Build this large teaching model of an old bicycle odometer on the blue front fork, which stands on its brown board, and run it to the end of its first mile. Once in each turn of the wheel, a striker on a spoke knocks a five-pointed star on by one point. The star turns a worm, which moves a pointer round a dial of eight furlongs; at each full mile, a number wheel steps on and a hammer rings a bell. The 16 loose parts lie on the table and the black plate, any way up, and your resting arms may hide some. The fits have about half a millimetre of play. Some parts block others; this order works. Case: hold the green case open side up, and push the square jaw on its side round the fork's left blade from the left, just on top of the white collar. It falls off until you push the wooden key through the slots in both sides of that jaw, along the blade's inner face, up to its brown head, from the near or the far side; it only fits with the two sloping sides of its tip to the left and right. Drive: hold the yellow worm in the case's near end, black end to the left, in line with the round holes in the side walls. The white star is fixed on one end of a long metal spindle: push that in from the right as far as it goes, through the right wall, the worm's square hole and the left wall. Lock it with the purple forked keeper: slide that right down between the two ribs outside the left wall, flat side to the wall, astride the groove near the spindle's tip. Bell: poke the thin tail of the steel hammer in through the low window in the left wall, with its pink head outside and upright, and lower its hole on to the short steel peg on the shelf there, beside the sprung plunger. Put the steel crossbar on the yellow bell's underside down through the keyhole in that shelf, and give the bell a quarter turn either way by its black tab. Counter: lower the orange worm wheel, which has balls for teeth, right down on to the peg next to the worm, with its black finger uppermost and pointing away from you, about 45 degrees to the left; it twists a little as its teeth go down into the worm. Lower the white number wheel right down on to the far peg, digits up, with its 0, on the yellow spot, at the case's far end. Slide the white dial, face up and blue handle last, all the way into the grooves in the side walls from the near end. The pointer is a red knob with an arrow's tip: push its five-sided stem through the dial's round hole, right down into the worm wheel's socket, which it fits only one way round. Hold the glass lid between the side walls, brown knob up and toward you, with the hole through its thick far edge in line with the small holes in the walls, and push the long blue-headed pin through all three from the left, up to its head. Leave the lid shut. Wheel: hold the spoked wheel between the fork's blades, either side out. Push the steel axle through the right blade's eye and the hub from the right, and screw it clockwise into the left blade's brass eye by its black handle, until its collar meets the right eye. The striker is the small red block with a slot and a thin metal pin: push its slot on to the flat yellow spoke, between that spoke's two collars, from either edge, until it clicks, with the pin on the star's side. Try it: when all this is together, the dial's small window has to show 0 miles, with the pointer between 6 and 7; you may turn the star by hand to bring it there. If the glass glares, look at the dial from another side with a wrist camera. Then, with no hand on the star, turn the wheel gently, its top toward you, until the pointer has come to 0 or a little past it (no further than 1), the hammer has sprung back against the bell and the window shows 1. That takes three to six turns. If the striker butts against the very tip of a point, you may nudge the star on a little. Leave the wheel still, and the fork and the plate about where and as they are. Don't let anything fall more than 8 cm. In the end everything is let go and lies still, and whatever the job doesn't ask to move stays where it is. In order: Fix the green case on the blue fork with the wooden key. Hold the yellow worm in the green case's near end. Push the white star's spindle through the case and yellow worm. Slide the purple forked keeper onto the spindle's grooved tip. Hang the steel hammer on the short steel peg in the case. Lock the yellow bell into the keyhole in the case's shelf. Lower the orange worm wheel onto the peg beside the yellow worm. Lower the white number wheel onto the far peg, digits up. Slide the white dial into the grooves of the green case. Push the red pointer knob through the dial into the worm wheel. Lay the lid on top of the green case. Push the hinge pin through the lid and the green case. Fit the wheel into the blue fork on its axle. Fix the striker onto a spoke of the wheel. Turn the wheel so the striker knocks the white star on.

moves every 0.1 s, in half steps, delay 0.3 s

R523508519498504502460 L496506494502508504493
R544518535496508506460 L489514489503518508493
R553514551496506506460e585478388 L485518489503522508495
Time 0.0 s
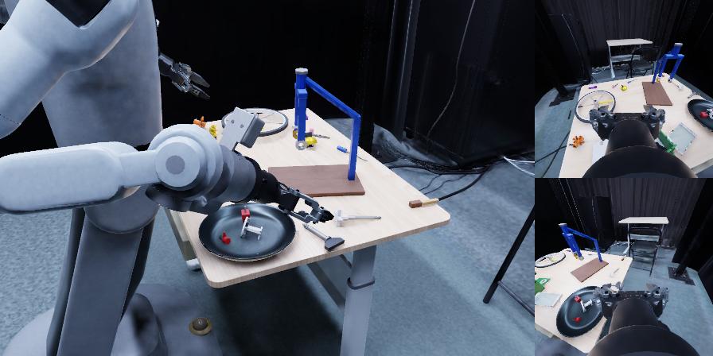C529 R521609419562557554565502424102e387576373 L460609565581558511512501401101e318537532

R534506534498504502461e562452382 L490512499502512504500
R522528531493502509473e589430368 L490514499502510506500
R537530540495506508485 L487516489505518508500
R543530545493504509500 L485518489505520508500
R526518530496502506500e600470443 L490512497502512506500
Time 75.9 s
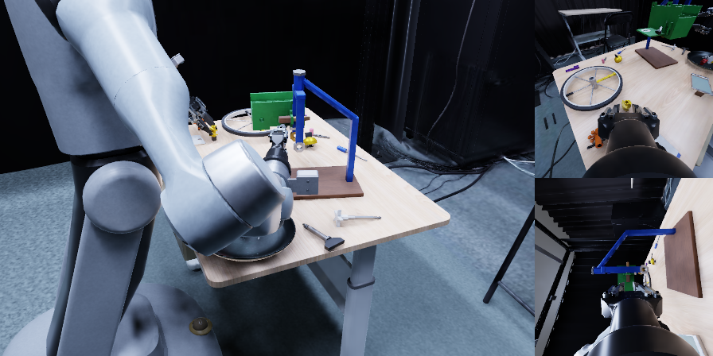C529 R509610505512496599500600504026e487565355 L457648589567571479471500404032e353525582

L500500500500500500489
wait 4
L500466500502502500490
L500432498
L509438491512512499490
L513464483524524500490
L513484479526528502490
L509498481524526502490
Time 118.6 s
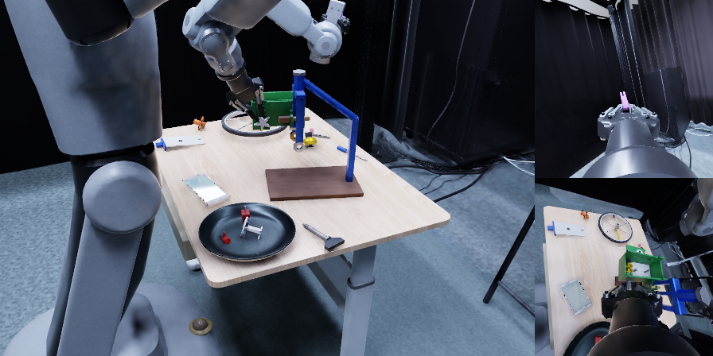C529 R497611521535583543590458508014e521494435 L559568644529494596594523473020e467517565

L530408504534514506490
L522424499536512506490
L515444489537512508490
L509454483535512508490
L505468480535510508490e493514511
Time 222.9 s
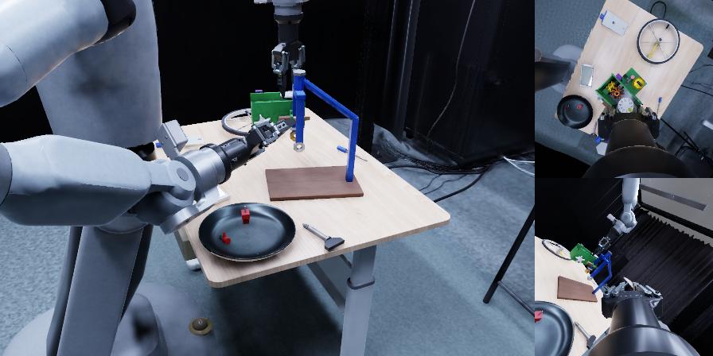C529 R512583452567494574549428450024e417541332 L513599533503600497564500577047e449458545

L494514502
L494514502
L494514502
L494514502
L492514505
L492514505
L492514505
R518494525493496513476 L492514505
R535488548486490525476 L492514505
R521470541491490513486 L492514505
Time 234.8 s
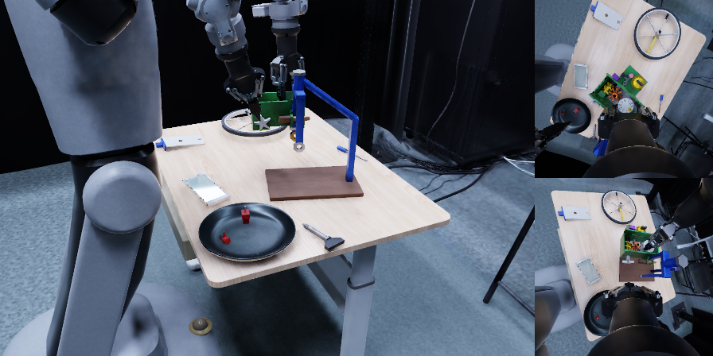C529 R496602498528593524594468510000e506465428 L513606533506600496566498575047e451463549

L496500504500524500490
L496500504500516500490
L496504504
L496508504
L496510504
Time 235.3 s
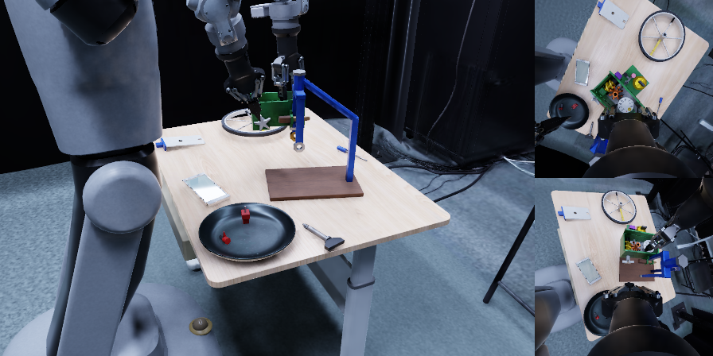C529 R496602498528593524594468510000e506465428 L514606533507600497562498578047e451463550

L500500500
hold
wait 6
L500502500500500500514
hold
hold
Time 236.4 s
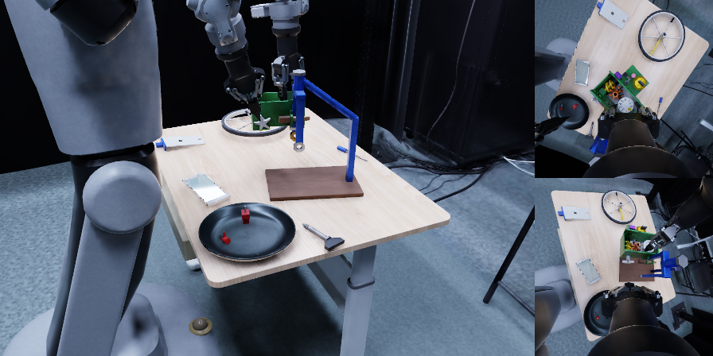C529 R496602498528593524594468510000e506465428 L514606533507600497562498578047e451463551

L500500504500500498496
L500500504500500498495
hold
hold
hold
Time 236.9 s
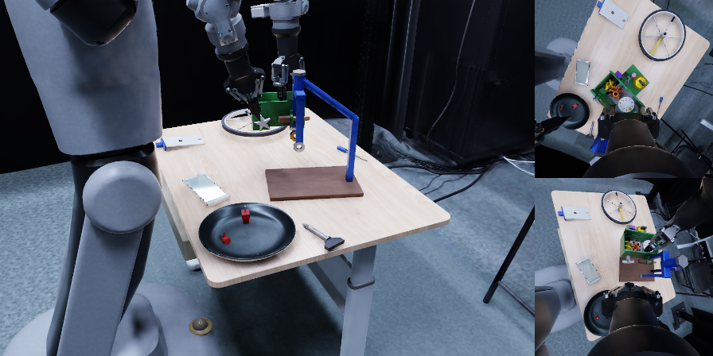C529 R496602498528593524594468510000e506465428 L514606533507600496562498578053e451463551

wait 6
L498468502
L494436504
L478430507498494498488
L455442511498488496488e431448489
L435468514498484496492e431454489
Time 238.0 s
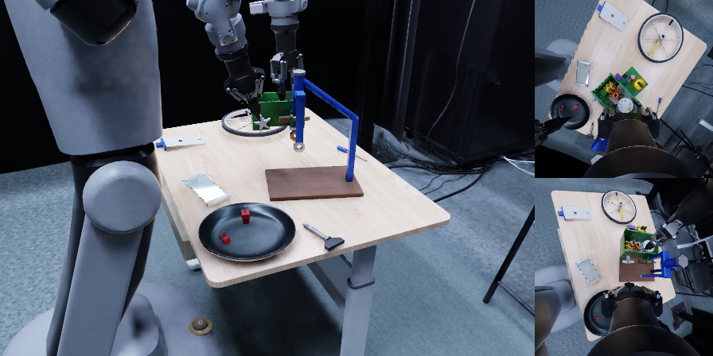C529 R496602498528593524594468510000e506465428 L513602534507600497562498578050e448461551

L431486515498482494500
L425494515496482494500
L454496505496490496500e463480490
L456496505498490498500e469478482
L445492514500486496500
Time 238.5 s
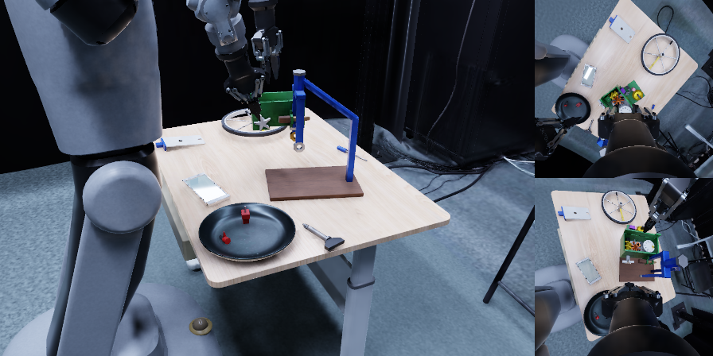C529 R496602498528593524594468510000e506465428 L501591540513599498551495586038e431450550

L433492516496482494500
L454496505496488496500
L456496505498488496500e463484482
L447494514498486494500e449482479
L431496521498482494500
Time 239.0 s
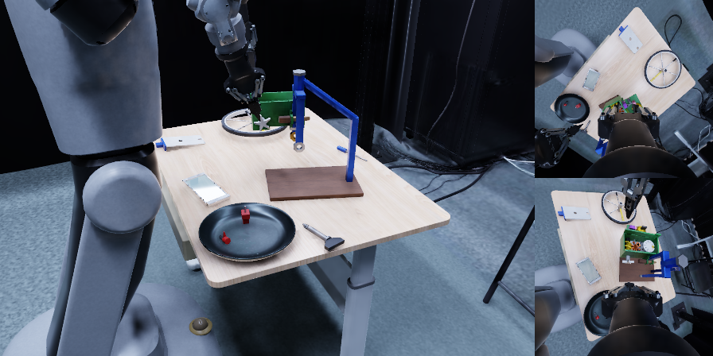C529 R496602498528593524594468510000e506465428 L487589545517599499539495592038e416446550

L456498507498488496500
L458506505498490496500
L449508515498484494500
L433512516496482494500
L458508507498490496500
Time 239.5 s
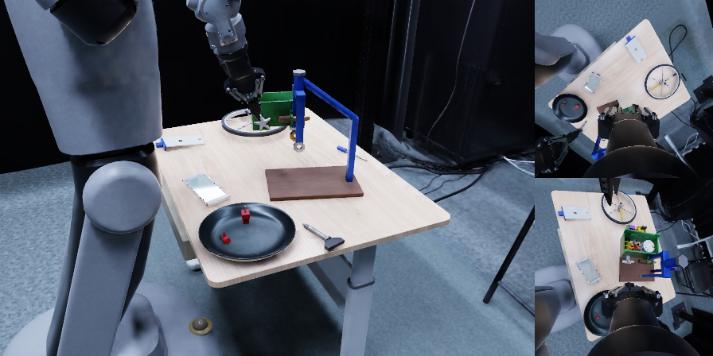C529 R496602498528593524594468510000e506465428 L474589550522598500526494596038e403443548

L462516504498490496500
L453524515498486494500
L439532516496482494500
L464520506498488496500e490502499
L468526504498490496500e503504508
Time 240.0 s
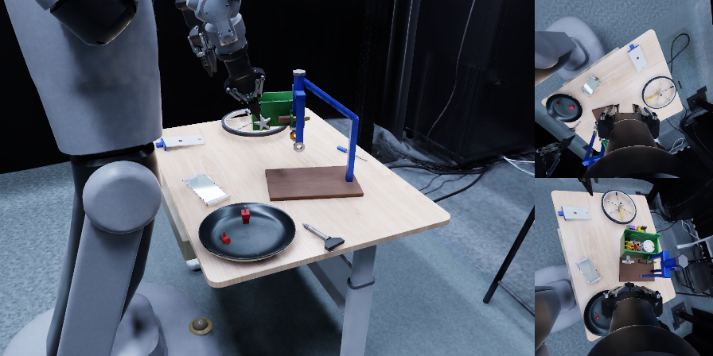C529 R496602498528593524594468510000e506465428 L462592555526597503513494599038e392444549

L459538513500488496500
L447550512496486496500
L468530504496492498500
L470532506498490498500
L465544512500488496500
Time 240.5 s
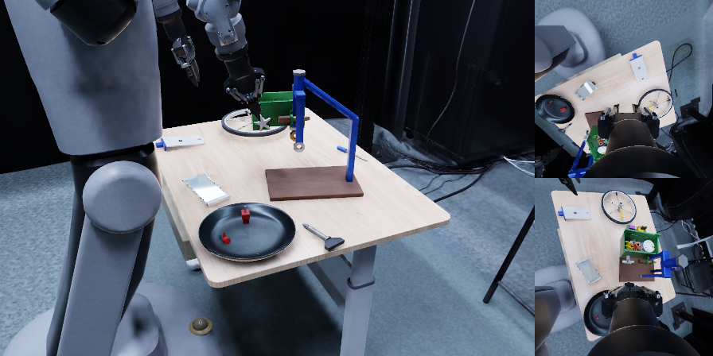C529 R496602498528593524594468510000e506465428 L450600559530595505501494600038e389447553

L452554509496486496500
L472532506498492498500
L473532510498492498500e518522529
L467544516500490494500e519534543
L453554519500486496500
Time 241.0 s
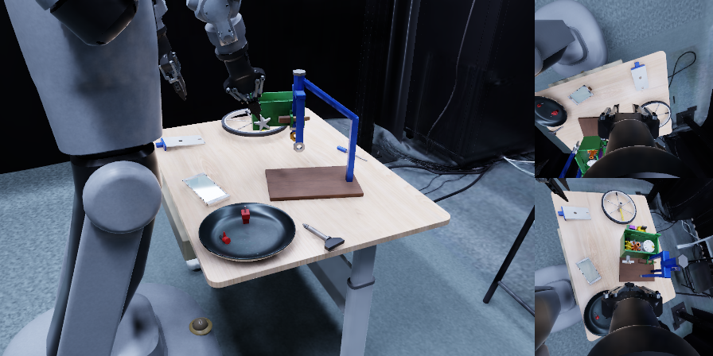C529 R496602498528593524594468510000e506465428 L440611562532595507491496600038e389454563

L473532512498490498500
L473532514498492498500
L467544518500490496500
L453554521500486496500
L473532514500492496500
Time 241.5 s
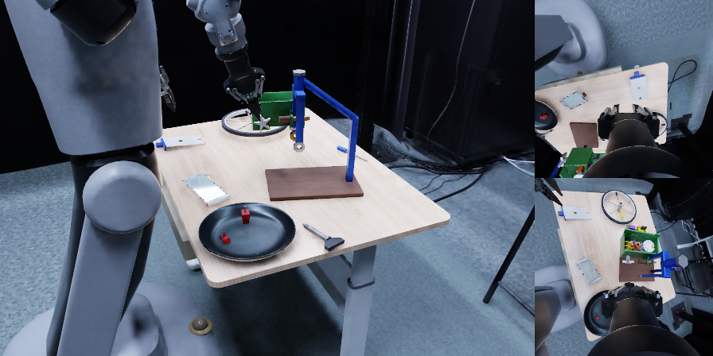C529 R496602498528593524594468510000e506465428 L432620565534594509483497598038e391462572

L471534516500492498500e500536524
L467544520500488496500e490550533
L457550521498486498500
L473534516500492498500
L479528515502494496500
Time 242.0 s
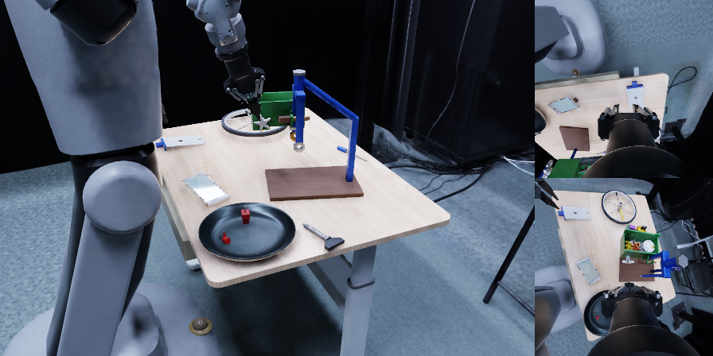C529 R496602498528593524594468510000e506465428 L423631568537592511473499596038e388474581

L479526513500494496500
L477526514500494498500
L487520513500496498500e472520504
L489516509500496498500e472516500
L493512511
